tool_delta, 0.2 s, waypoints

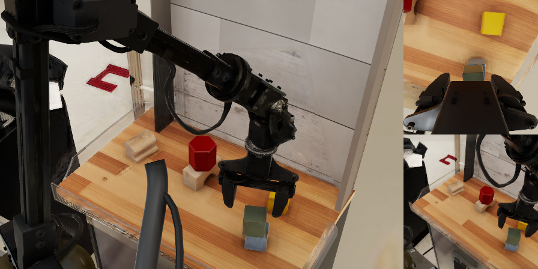R 69 505 458, -2 100 -1, 97 2 -24, 55. Camera 585, 0 65 76, 100 0 0

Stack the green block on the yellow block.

R496502497498502500501
